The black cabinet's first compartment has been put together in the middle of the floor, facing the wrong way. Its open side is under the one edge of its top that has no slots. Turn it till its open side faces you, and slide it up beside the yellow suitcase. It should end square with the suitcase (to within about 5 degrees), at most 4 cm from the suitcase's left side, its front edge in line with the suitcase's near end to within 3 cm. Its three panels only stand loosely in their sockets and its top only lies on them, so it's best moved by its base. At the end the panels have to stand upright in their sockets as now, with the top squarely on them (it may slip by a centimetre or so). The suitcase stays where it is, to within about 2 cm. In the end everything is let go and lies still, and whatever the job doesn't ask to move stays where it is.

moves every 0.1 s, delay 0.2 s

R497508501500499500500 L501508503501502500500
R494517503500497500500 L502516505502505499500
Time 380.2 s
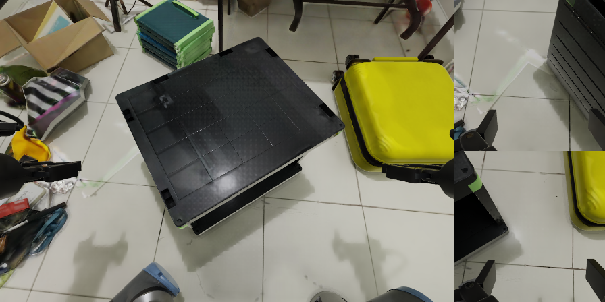C565 R605612291501588547600500499087 L413609290500587548600500499087

R488536503501494500500 L505535512504510499500
R483548503502492501500 L507547516505514499500
R478564503503490501500 L509564522506518499500
R475570504503489501500 L510570524507520499500
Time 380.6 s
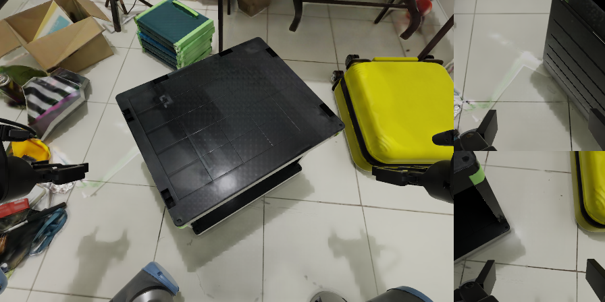C565 R603621291499588548600500503087 L414617293505586551600500491087

R474576508502488500500 L510575525507521498500
R474575512502487500500 L511574524507521498500
R474575517501487500500 L510573524507521497500
R474574518500487500500 L511573524507521496500
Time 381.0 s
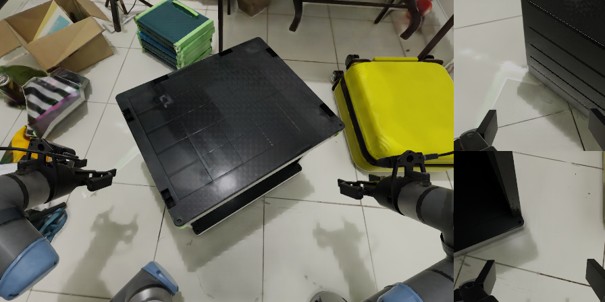C565 R594647294491586550599500517087 L417642302520581555594500466087

R471573518499488500500 L511574524506522496500
R469572516500488500500 L511575524506521496500
R466570509501488500500 L512576524506522495500
R465568504502489500500 L512576524506522494500
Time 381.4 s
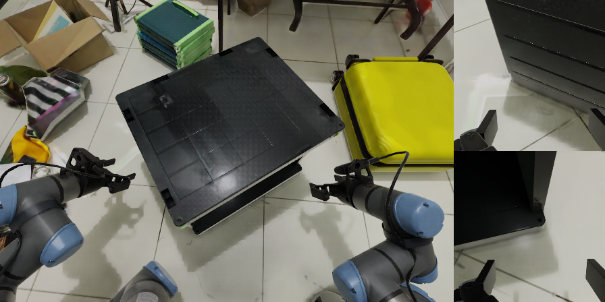C565 R584673300483586548595500533087 L421669311538575554581500442087

R467560497503490501500 L512569522505522494500
R471553495503491502500 L511561520505520494500
R482536496503492502500 L509541514504516495500
R488524498502494501500 L507527509503512496500
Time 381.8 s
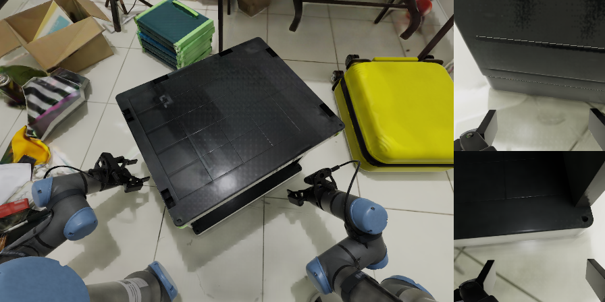C565 R572697301476584548589500545087 L426696319557568546562500422087

R496509500501497500500 L504510504501506499500
R498504500 L502504501
hold
hold
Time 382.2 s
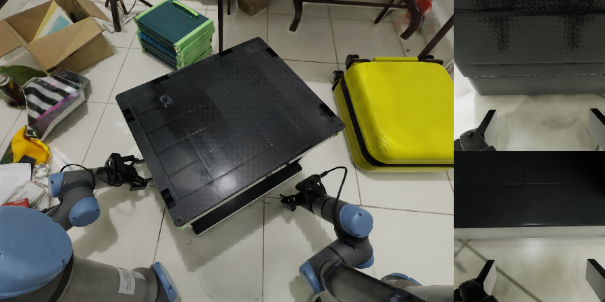C565 R568705301472583548586500551087 L428705322566564539551500414087

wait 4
R497505504 L506505503
R493510509 L512510505
R489514516 L521514512
R487514520 L525515516
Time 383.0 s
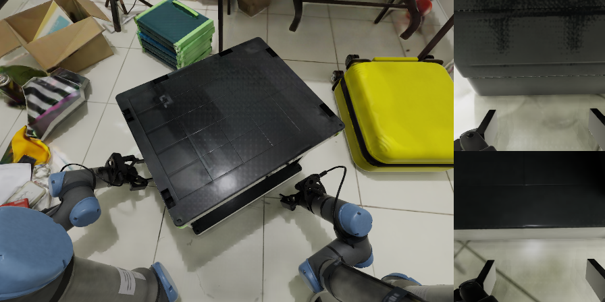C565 R567706302472583548586500551087 L429706322566565539551500414087

R492509516 L521510517500501499500
R498504510500501501500 L513505514
R505500505500502501500 L509500515500502499500
R507500505500503500500 L511500516500503500500
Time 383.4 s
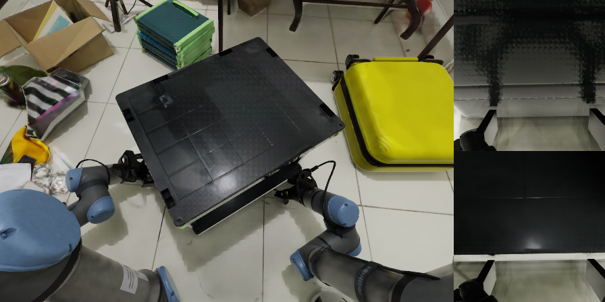C565 R564710307472583548586500551087 L436710327566564539551500414087

R509500505500503500500 L514500520500504500500
R511500505500504500500 L515500520500504500500
R512500505500504500500 L517501523500504499500
R512499505500504500500 L517500523500504500500
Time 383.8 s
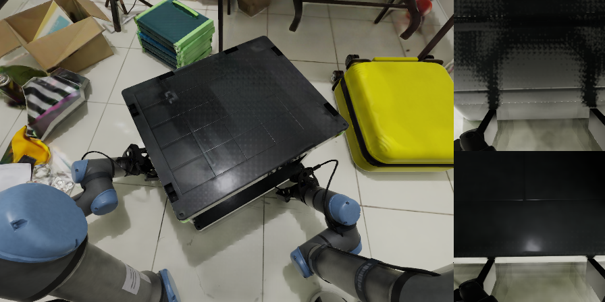C565 R566710309473583549588500548087 L440710333567564536548500412087

R514500505500505500500 L519501525500504500500
R514499505500505500500 L520500525500505500500
R514500505501505500500 L520501525500505499500
R515500505500505500500 L521500525500505499500
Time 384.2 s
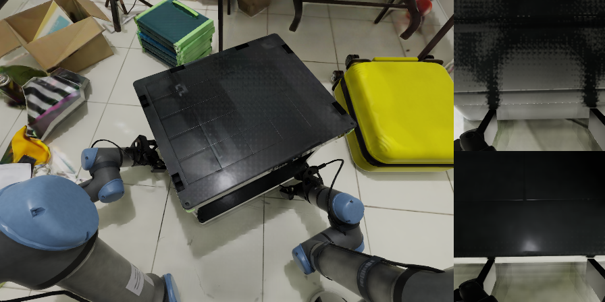C565 R571710311476583550590500543087 L446710342569565533543500410087

R515500505500505500500 L522501524500505500500
R515500504500505500500 L522501525500505500500
R514499505501505500500 L522501524500505500500
R515499505500505500500 L522501524500504499500
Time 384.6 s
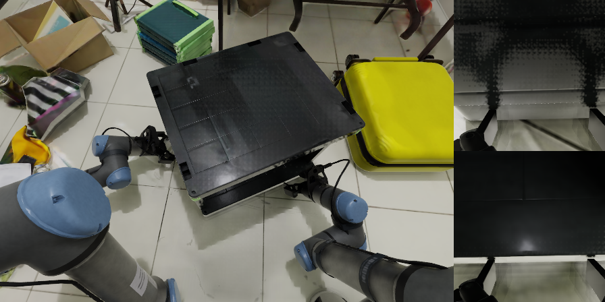C565 R576711313479583551593500538087 L453710351571564529537500407087

R515500504500505500500 L524500523500505499500
R515500503500505500500 L524501523499505500500
R515500503500505500500 L525501523500505500500
R516500502500505500500 L524502522500505500500
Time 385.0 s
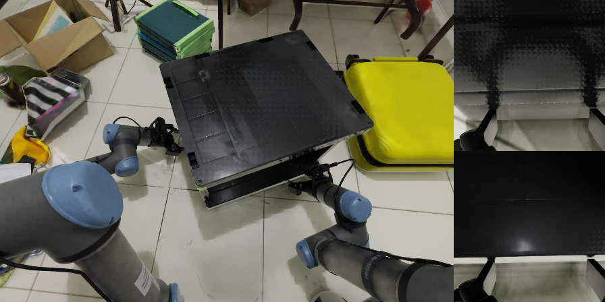C565 R581710314482583553595500532087 L461710359573564525532500405087

R515500503500504500500 L524501522500505499500
R515499503500505500500 L525500522499505500500
R515500503500505500500 L526501521500505500500
R516500502500505500500 L526501521500505500500
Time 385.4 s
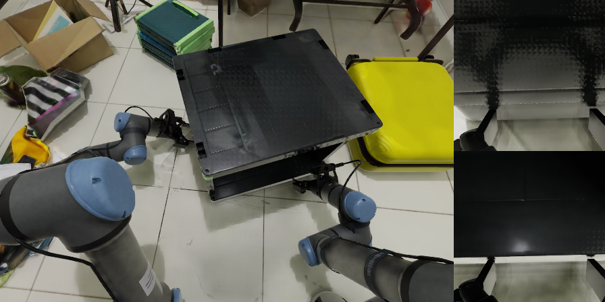C565 R587710315485583554596500527088 L469710368574564520526500403087

R515499502501504500500 L526502520500505499500
R515500502500505500500 L527501520500505499500
R515500502500505500500 L527501520500505500500
R516501501500505500500 L528501519500505500500
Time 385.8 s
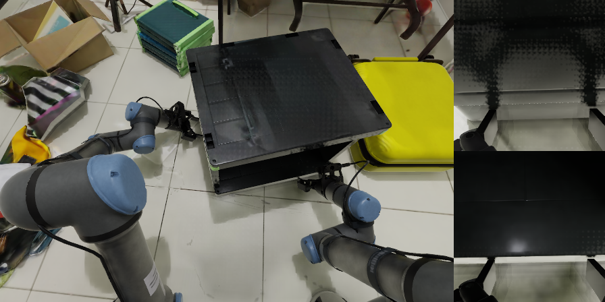C565 R592710316488583555598500521088 L478710375575564516520500402087

R516500501500505500500 L527501519500505500500
R515500501500505500500 L528502518499504500500
R516500501500505500500 L528502518499505500500
R515500501500505500500 L529502517500505500500
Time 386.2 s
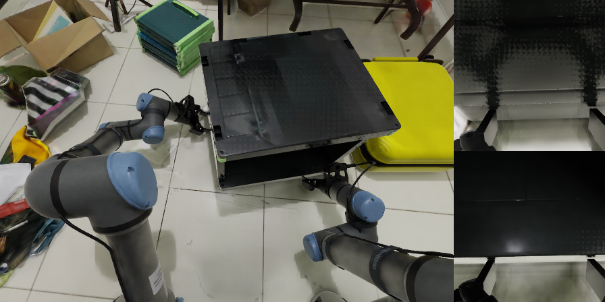C565 R597710316491583555599500515088 L487709382576564511514500401087

R516500500500505500500 L528502517500505499500
R515500500500505500500 L529501517500505499500
R516500500500505500500 L529501516500505500500
R515500500500505500500 L530502515500505500500
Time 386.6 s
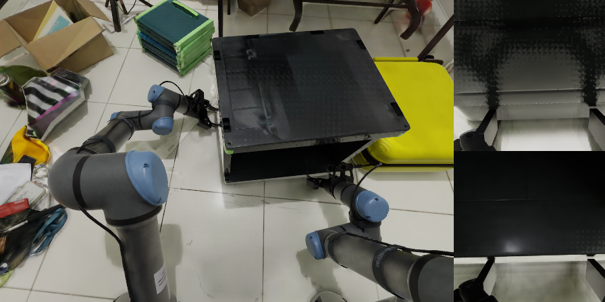C565 R603710316495583556600500509088 L497709389576564507509500400087

R514500499500504500500 L527502513500504500500
R512500499500503500500 L524502512499504499500
R509500499 L517501508
R506500500500502500500 L513502505
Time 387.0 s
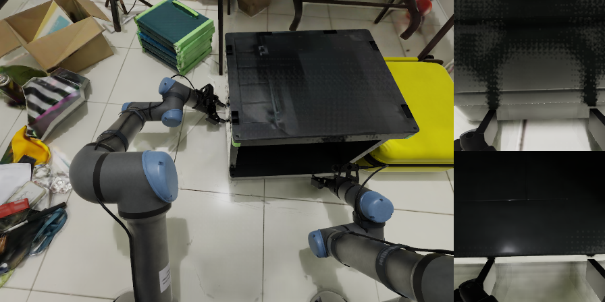C565 R608710316498583556600500503088 L506709394577564502503500400087

R503500500 L508502501
L505502501
L503502500
L503502500
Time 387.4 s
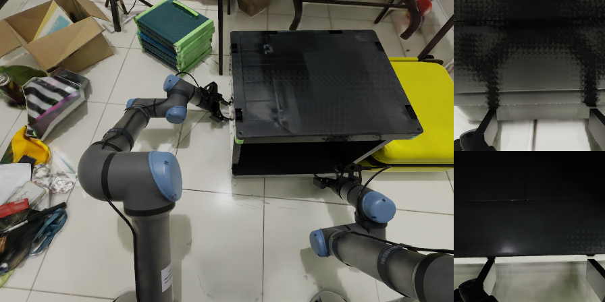C565 R610710316499583556600500501088 L510709396577564501502500400087

L502502499
L502502499
L502502499
L502502499
R500498495 L496500499
R500496491 L489497499500501500500
R500486482 L476487499500501501500
R499478477498500500500 L467475501501500502500
R500462473497500500500 L463459501501500504500
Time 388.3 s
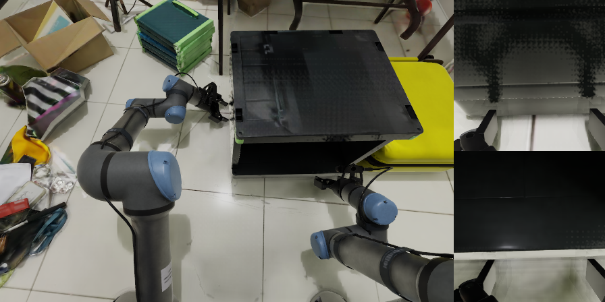C565 R610709314499583556600500501088 L508709396577564500501499400087

R500452473496500500500 L463450500500500505500
R500449478497500500500 L469448500500500505500
R499454483496500500500 L475452501500500504500
R499466490 L485465501501500503500
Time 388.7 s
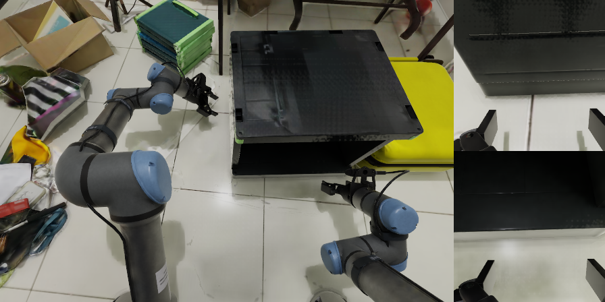C565 R611695305499585553600500501088 L495695396574568500500499400087

R499475493 L490473501501500503500
R499490497 L495487501
R499496499 L497493501
L499497501
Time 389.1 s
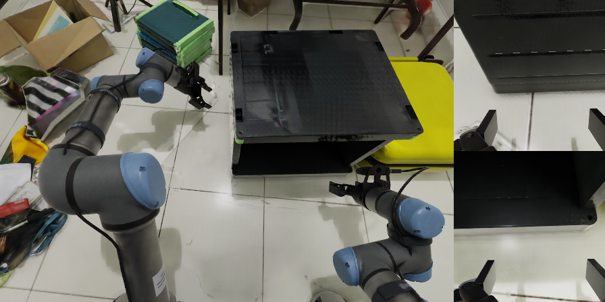C565 R611683301500586550600500501088 L490684396571570500500500400087

L500498501
L500498501
L499498501
hold
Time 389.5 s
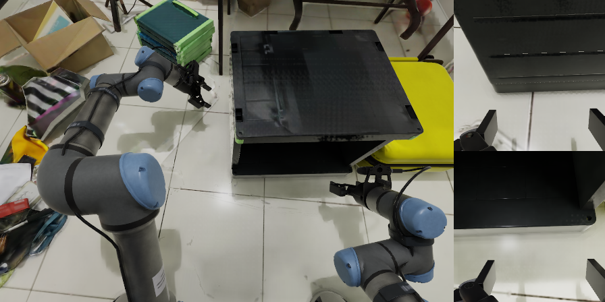C565 R611683301500586550600500501088 L489683396571571500500500400087

hold
hold
hold
hold
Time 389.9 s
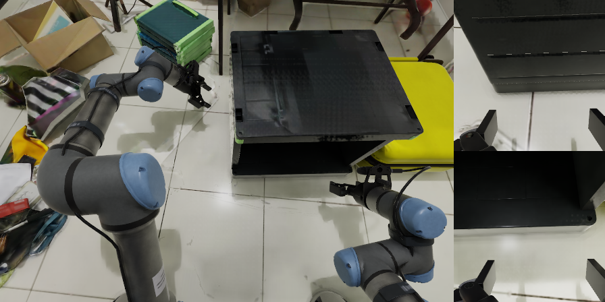C565 R611683301499586550600500501088 L489683396571571500500500400087

hold
hold
hold
hold
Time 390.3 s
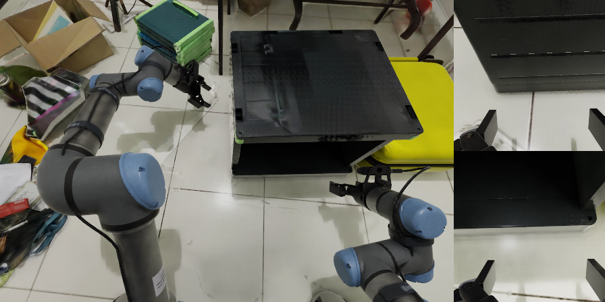C565 R610683301499586550600500501088 L489683396571571500501500400087

done
